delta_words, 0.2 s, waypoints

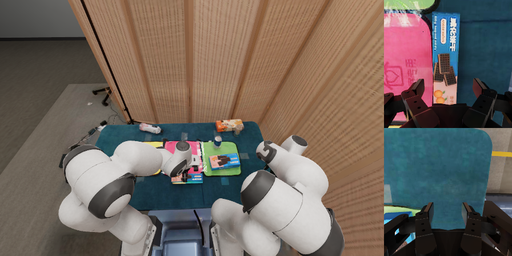R 461 904 393, -6 100 -2, 6 -2 -100, 44. L -40 982 411, 0 100 -2, 5 -2 -100, 76. Camera 1087, 0 78 63, 100 0 0

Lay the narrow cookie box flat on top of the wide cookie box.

R right 5 down 5 near 21 tipaway 1 cw 1 tipright 2 open 1 L left 3 away 6 tipaway 1 close 1
